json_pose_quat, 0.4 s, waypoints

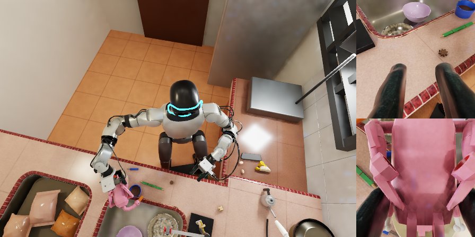R 270 -353 214, 55 19 -81, 30 -96 -2, 62. L 266 36 214, 51 -71 -49, -81 -58 0, 29. Camera 371 -66 1127, -43 5 -90, 12 99 0
{"right": {"position": [0.270, -0.353, 0.214], "rotation": [0.055, -0.942, -0.140, -0.301], "gripper": 0.062}, "left": {"position": [0.266, 0.036, 0.214], "rotation": [0.229, 0.767, -0.394, 0.451], "gripper": 0.029}}

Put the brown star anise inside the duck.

{"right": {"position": [0.270, -0.357, 0.218], "rotation": [0.054, -0.856, -0.084, -0.507], "gripper": 0.020}, "left": {"position": [0.255, -0.050, 0.162], "rotation": [0.213, 0.790, -0.459, 0.346], "gripper": 0.030}}
